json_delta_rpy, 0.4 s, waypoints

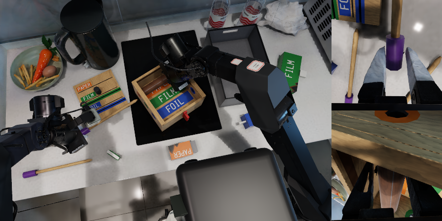R 479 -41 70, 35 29 -89, -84 -32 -44, 30. L 357 270 67, 20 -11 -97, -93 -34 -15, 19. Camera 162 40 743, 29 -7 -96, -24 -97 0

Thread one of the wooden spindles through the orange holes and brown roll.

{"right": {"position": {"x": -0.1, "y": 0.2, "z": 0.0}, "rotation": {"roll": 0.0, "pitch": 0.1, "yaw": 0.0}, "grip": 0.00}, "left": {"position": {"x": 4.6, "y": -1.2, "z": 4.9}, "rotation": {"roll": 0.0, "pitch": -0.6, "yaw": 0.0}, "grip": 0.00}}
